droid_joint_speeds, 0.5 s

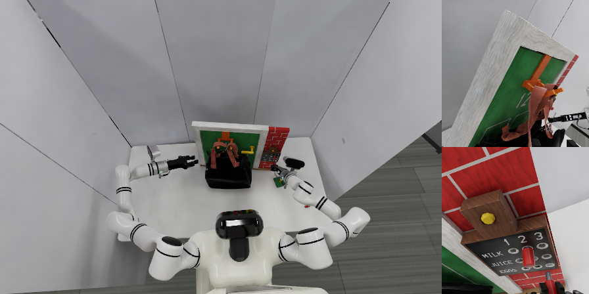R joints 16 77 -124 -105 -155 -46 -107, 448 -259 158, 68 13 -72, -14 -94 -31, 12. L joints -31 -78 96 46 48 82 -117, 438 173 324, 32 -90 -30, -78 -43 45, 36. Camera -85 50 1371, 49 -1 -87, -6 -100 -2

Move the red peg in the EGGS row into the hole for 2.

[0.06, 0.07, 0.00, 0.00, -0.04, -0.08, 0.03, 1.00, 0.00, 0.00, 0.00, 0.00, 0.00, 0.00, 0.00, 0.39]
